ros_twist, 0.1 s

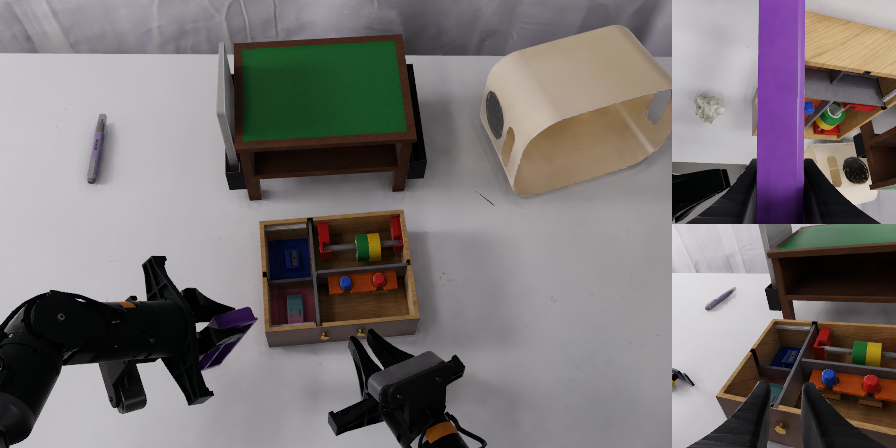R 248 -22 151, 83 49 -25, 45 -87 -20, 17. L 260 137 179, 30 -61 -73, 92 40 5, 20. Camera -9 8 972, 45 1 -89, 2 -100 0

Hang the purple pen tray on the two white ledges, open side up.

right_twist: {linear: {x: 0.000, y: 0.000, z: 0.000}, angular: {x: 0.00, y: 0.00, z: 0.00}}
right_gripper: {position: 0.016}
left_twist: {linear: {x: 0.031, y: -0.100, z: -0.002}, angular: {x: -0.50, y: 0.47, z: 0.23}}
left_gripper: {position: 0.000}
